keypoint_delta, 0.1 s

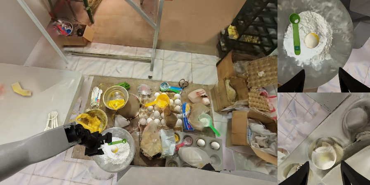R 359 880 -79, -1 100 2, -56 -2 83, 47. L -196 774 48, 35 91 -23, 13 -29 -95, 51. Base. Head 0 64. Camera 952, 0 90 43, 100 0 0

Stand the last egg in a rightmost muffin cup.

R501475498502501497496501504 L500500500500499496499502504 B500500500
